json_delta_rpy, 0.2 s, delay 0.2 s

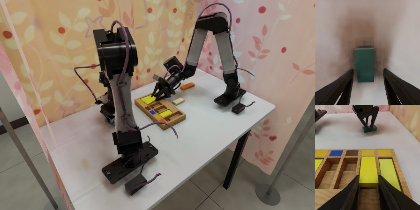R 243 -10 43, 6 90 -44, 100 -7 -2, 29. L 258 226 25, 20 5 -98, 26 -97 0, 50. Camera -397 533 608, 61 -53 -59, -66 -75 0

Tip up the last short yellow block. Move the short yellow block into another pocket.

{"right": {"grip": 0.19}, "left": {"position": {"x": 0.5, "y": 0.9, "z": 0.3}}}
